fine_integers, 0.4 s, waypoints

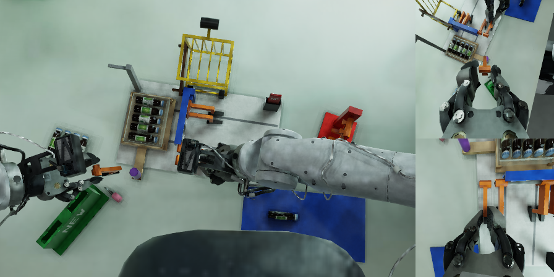R 357 14 58, 10 59 -80, 98 -18 0, 7. L 320 231 193, 25 -71 -66, -96 -28 -6, 22. Camera 183 5 1028, 24 0 -97, 0 -100 0
35739,1429,5797,-20349,-16918,-6731,737,31991,23076,19254,19937,-15370,9570,2238

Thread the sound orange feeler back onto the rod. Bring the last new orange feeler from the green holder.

35751,1478,5912,-20352,-17003,-6741,0,33788,19814,15717,11677,-16894,12674,828
